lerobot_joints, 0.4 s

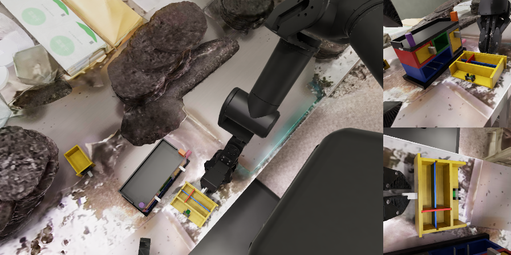R joints -74 -35 137 -107 -47 15 -2, 217 -38 22, -7 49 -87, 99 13 -1, 10. L joints -86 48 -179 -132 -14 58 51, 228 197 129, 59 -59 -56, -25 52 -82, 108. Camera 178 68 946, 22 -23 -95, -72 -69 0
{"right_j1.pos": -74.5, "right_j2.pos": -35.0, "right_j3.pos": 136.8, "right_j4.pos": -107.5, "right_j5.pos": -46.8, "right_j6.pos": 15.0, "right_j7.pos": -1.8, "right_grip.pos": 9, "left_j1.pos": -86.4, "left_j2.pos": 47.5, "left_j3.pos": -179.1, "left_j4.pos": -131.7, "left_j5.pos": -14.2, "left_j6.pos": 57.6, "left_j7.pos": 50.5, "left_grip.pos": 100}

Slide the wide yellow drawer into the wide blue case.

{"right_j1.pos": -73.7, "right_j2.pos": -36.4, "right_j3.pos": 133.2, "right_j4.pos": -115.0, "right_j5.pos": -57.6, "right_j6.pos": 23.0, "right_j7.pos": -12.5, "right_grip.pos": 0, "left_j1.pos": -86.4, "left_j2.pos": 47.5, "left_j3.pos": -179.1, "left_j4.pos": -131.7, "left_j5.pos": -14.2, "left_j6.pos": 57.6, "left_j7.pos": 50.5, "left_grip.pos": 100}
